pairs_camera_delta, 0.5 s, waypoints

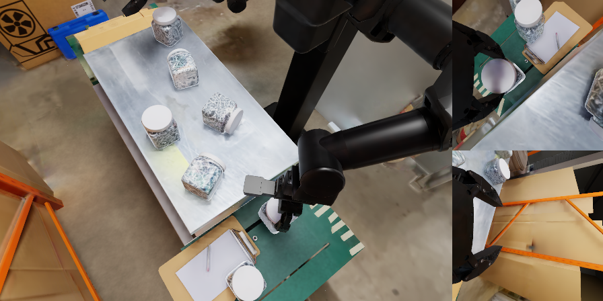R -369 -446 804, -63 77 -8, -76 -59 26, 103. L 168 187 789, 0 44 90, 19 -88 43, 90. Camera 929, 2 -44 -90

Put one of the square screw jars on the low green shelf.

L: position x=-5 y=+0 z=-4 rotation rx=-0.2 ry=-0.6 rz=+0.3 grip=-22
